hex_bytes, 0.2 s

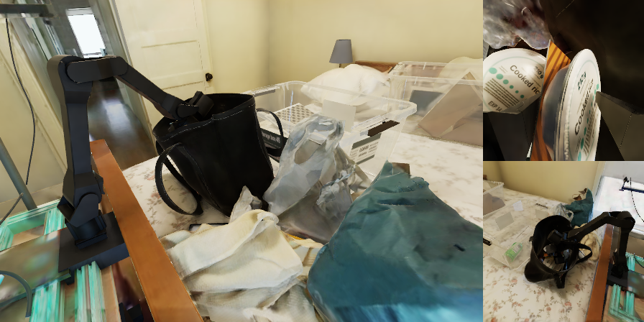R -73 391 692, 61 78 13, 79 -59 -16, 60. Camera 509, -3 51 86, 100 6 0

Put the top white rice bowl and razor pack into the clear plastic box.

80080080080080080068D
